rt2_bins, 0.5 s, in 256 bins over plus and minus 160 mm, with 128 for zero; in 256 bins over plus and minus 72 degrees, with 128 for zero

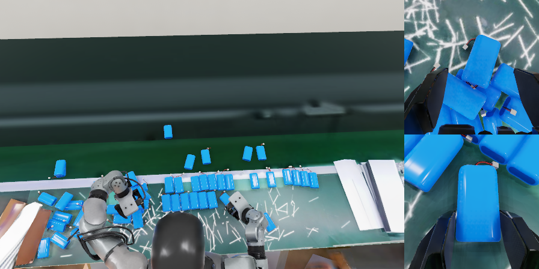R 249 -173 14, 54 44 -72, 63 -78 -1, 37. L 215 209 70, -45 -23 -86, -50 87 3, 64. Camera -9 -22 1048, 50 -3 -87, -3 -100 2

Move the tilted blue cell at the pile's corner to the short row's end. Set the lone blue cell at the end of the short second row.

0 128 128 129 128 128 128 92 118 127 122 129 124 106 59
